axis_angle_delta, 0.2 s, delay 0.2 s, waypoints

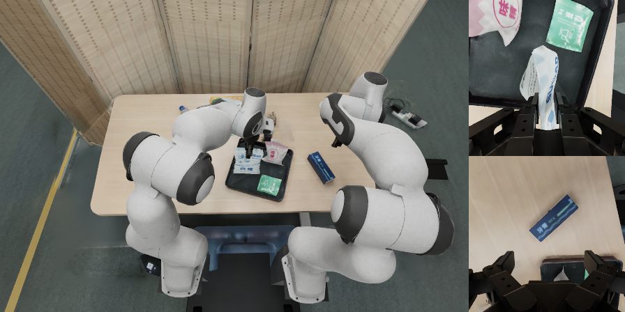R 450 -350 271, -1 1 -100, -96 27 1, 85. L 416 -2 160, -20 1 -98, -98 2 20, 17. Camera -147 50 1190, 47 1 -88, 4 -100 1

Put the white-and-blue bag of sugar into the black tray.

right position: -0.2 -0.3 0.3; rotation: -0.96 -0.23 -0.16 1.0; gripper: 8.5
left position: 0.2 -0.6 -0.2; rotation: -0.73 0.54 0.42 1.0; gripper: 0.1
